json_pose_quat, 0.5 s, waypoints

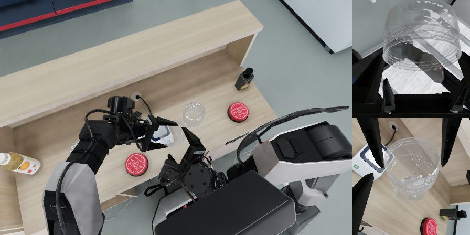R 295 -54 280, 93 4 -37, 31 -62 72, 105. L 344 -48 253, -28 -79 -54, 33 -61 72, 82. Camera 152 27 846, 36 -20 -91, -48 -88 0
{"right": {"position": [0.295, -0.054, 0.280], "rotation": [0.228, 0.739, 0.371, 0.514], "gripper": 0.105}, "left": {"position": [0.344, -0.048, 0.253], "rotation": [0.434, 0.873, 0.087, -0.204], "gripper": 0.082}}

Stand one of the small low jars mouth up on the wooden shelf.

{"right": {"position": [0.343, -0.070, 0.234], "rotation": [0.230, 0.739, 0.375, 0.511], "gripper": 0.106}, "left": {"gripper": 0.041}}
